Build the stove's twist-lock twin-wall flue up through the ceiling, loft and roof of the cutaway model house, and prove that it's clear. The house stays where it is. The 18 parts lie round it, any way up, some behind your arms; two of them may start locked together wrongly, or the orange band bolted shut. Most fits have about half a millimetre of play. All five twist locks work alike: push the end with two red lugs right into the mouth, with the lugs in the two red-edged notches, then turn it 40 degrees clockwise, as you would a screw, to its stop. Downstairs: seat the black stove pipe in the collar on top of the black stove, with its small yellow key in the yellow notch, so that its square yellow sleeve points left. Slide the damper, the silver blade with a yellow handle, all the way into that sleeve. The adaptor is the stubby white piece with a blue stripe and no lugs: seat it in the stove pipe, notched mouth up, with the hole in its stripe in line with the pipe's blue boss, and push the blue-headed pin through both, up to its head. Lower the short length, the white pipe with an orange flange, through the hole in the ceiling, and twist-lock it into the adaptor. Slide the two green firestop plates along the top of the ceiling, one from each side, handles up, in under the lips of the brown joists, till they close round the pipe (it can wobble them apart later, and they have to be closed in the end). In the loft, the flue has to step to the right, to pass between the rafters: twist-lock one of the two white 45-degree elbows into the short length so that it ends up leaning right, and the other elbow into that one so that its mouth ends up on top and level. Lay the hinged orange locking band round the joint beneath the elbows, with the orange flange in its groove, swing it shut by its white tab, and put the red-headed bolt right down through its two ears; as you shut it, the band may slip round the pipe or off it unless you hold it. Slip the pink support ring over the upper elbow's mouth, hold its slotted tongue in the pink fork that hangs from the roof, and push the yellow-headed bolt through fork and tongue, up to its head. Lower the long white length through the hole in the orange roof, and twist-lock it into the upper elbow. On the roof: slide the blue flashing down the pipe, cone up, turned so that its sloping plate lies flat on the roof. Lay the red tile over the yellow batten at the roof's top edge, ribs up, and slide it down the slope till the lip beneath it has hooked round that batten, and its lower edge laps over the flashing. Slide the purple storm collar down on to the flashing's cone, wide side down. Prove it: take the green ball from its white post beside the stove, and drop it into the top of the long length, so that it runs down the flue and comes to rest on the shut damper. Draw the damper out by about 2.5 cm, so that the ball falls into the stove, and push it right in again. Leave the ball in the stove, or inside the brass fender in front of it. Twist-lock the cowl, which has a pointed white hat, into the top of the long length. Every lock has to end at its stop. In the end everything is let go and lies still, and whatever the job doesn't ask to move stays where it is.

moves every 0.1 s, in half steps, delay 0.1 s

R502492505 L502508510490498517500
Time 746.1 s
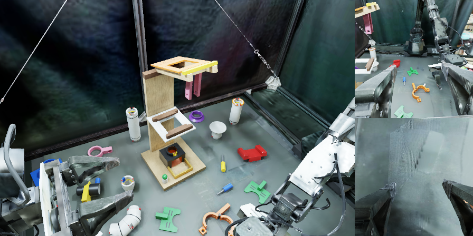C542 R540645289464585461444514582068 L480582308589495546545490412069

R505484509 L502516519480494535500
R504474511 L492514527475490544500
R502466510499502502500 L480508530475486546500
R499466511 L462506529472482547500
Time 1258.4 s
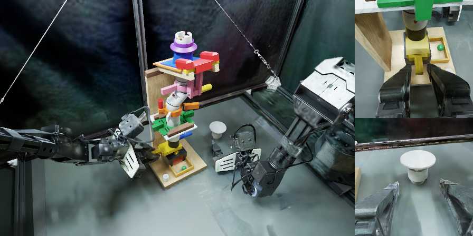C542 R538651392466518593594499534060 L486639366575550544550501414022

R493500530483486494500
R490504531490494498500
R489506528
R491504524
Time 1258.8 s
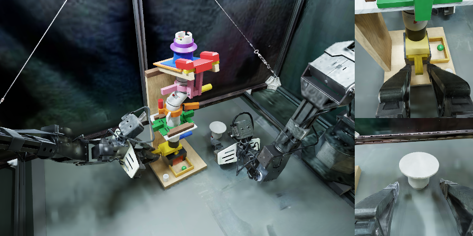C542 R536652397462526589592499540060 L486639366575550544550501414022

R494500517
R495502515
R495504515
R493506519
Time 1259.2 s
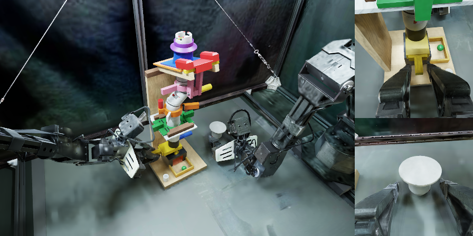C542 R535652399461526588591499541060 L486639366575550544550501414022

R495506520
R497508516
R498506510
R498506504
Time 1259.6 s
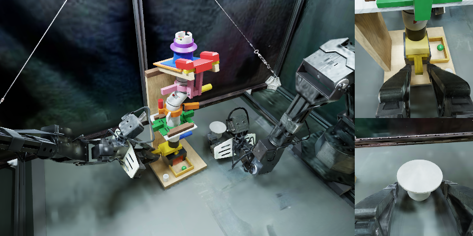C542 R535652401461526589592499540060 L486639366575550544550501414022

R499504502
R499504502
hold
hold
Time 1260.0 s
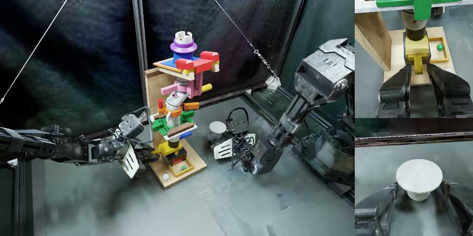C542 R535653402461526589592499540060 L486639366575550544550501414022

hold
hold
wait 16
R500500500500500500460
R500500500500500500460
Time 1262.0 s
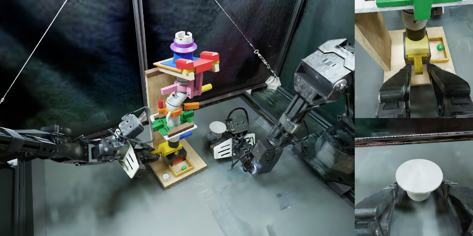C542 R535653402462526589592499540048 L486639366575550544550501414022

R500500500500500500460
R500498500500500500465
R498500499501500498465
R500498500500500500465
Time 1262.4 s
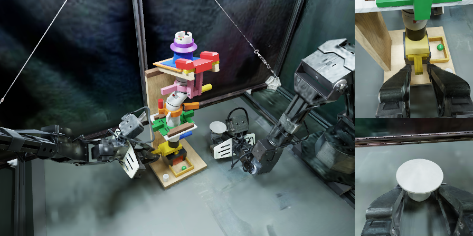C542 R535653402462526589592499540036 L486639366575550544550501414022

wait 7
R494478499497498501490 L494494499
R488456501494496504490 L486492496
R460432495479484517490 L478486490
R438420491466474526490 L470484488
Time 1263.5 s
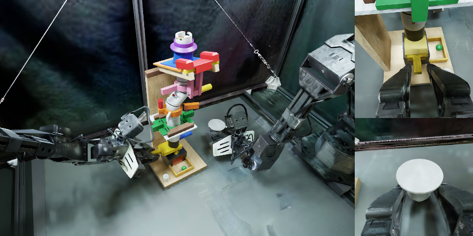C542 R531647401458529586590505543036 L485638365575550543550501413022

R429404487462466531490 L463480485
R430390481463462532490 L458478481
R442380478471460530490 L467460491505496494500
R453374474475458530490 L473444505510494487500
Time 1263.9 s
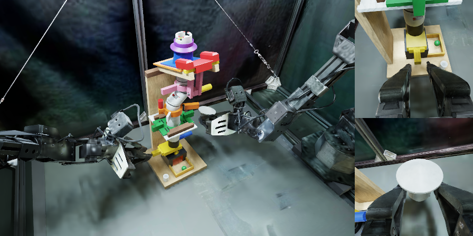C542 R519629399435536567576531557036 L480633363575549544550501414022

R469374472483458527490 L479416521514488478500
R478374470489460524490 L482394534521484474500
R493376472495462520490 L482380538525484470500
R502376472501462518490 L482374534528484469500
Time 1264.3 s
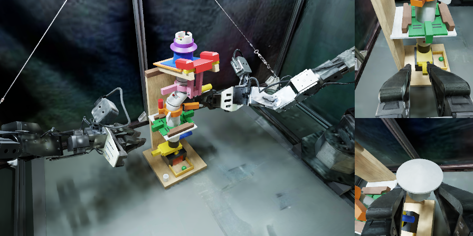C542 R515606394416529546555547569036 L477616367577532555557502418022

R510386474504464515490 L486372531528486469500
R515394476508468512490 L492368527528488469500
R514406478510472507490 L505364522528494467500
R511410481513476506490 L517362516531496466500
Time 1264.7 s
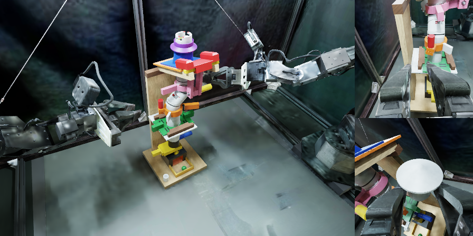C542 R519588390407522530537549579036 L476593371577508563563503423022

R500418487513480506490 L537368506529502465500
R492424490514482504490 L554374496527506464500
R485436493512486503490 L560392490521510468500
R482444496510490502490 L560408488518510471500
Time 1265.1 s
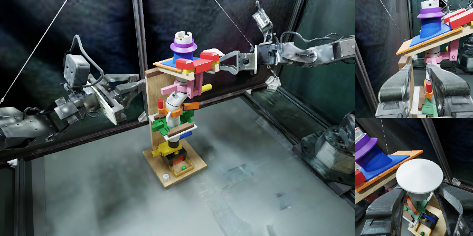C542 R520576388404518521527543586036 L483572370577482561562502422022

R483448499508492502490 L551430490513510477500
R485450500508492502490 L545448494510508483500
R485450500508492502490 L526472501507504490500
R484452497508492502490 L514492504
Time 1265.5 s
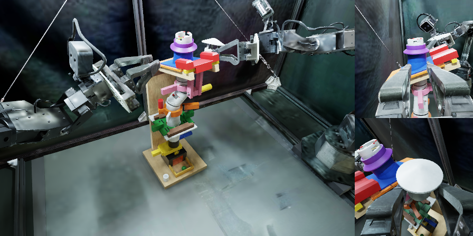C542 R518570388403518517523538589036 L490561367577468555558500419022

R482450496508492502490 L506502507
R481452493511490501490 L506504507
R479452493512490499490 L505506509
R477458492510490498490 L505506509
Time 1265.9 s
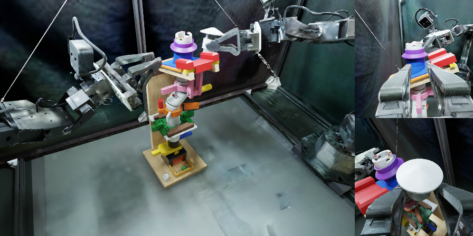C542 R517563387403518513519532593036 L490561367577468555558500419022

R482472496505494498490 L504502506
R486482498 L503502503
R490488502
R490488502
